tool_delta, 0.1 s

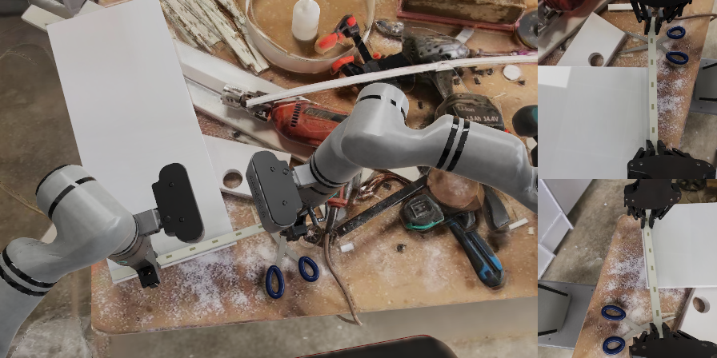R 13 859 216, -32 94 -11, -33 0 94, 12. L -175 844 151, 2 100 1, 32 0 -95, 12. Camera 942, 0 95 32, 100 0 0

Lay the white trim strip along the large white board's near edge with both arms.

R500501504500501500488 L498500504500500500488
